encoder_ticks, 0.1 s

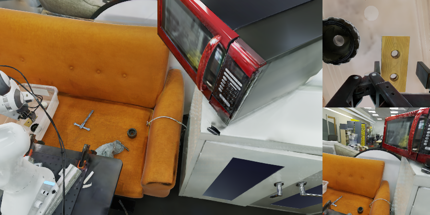R joints 43 88 2 -73 10 156 43, 409 433 79, -13 4 -99, 18 98 1, 57. Camera -107 -520 1339, 51 10 -85, 19 -98 0
2540,3045,2074,1222,2161,3823,2536,57

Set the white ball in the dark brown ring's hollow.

2532,2963,2072,1128,2160,3844,2524,56
